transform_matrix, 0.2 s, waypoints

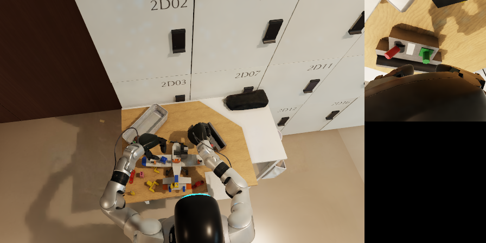R 431 -83 101, 35 -37 -86, 72 69 0, 34, tips -30 62 131, -29 103 126, -56 43 54. L 327 111 151, -31 -40 -86, 77 -63 1, 24, tips 7 68 130, 3 97 131, 43 42 58. Camera -32 39 1115, 47 -3 -88, -7 -100 0
right matrix: -0.596 0.723 0.350 0.431 0.623 0.691 -0.365 -0.083 -0.506 0.000 -0.863 0.101; gripper: 0.034; thumb: -0.030 0.062 0.131; index: -0.029 0.103 0.126; middle: -0.056 0.043 0.054
left matrix: 0.553 0.774 -0.309 0.327 0.664 -0.633 -0.398 0.111 -0.504 0.015 -0.864 0.151; gripper: 0.024; thumb: 0.007 0.068 0.130; index: 0.003 0.097 0.131; middle: 0.043 0.042 0.058

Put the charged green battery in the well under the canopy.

right matrix: -0.600 0.726 0.335 0.442 0.628 0.687 -0.365 -0.090 -0.496 -0.008 -0.868 0.079; gripper: 0.040; thumb: -0.030 0.063 0.131; index: -0.029 0.102 0.126
left matrix: 0.559 0.770 -0.307 0.327 0.661 -0.638 -0.395 0.111 -0.500 0.018 -0.866 0.150; gripper: 0.030; thumb: 0.007 0.069 0.129; index: 0.003 0.096 0.131
